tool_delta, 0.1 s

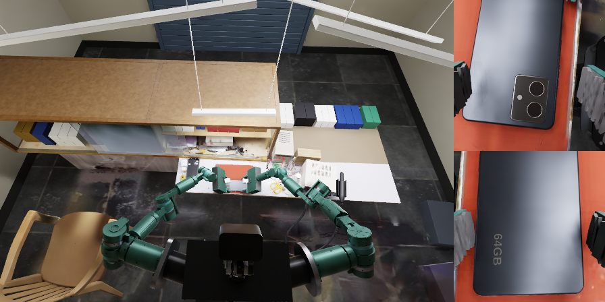R 117 1505 556, -50 86 7, 4 -6 100, 79. L 20 1490 547, 50 86 3, 6 0 -100, 75. Camera 1528, 1 88 47, 100 -1 0

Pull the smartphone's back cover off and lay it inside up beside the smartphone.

R503499501503500495487 L500500502500500500501
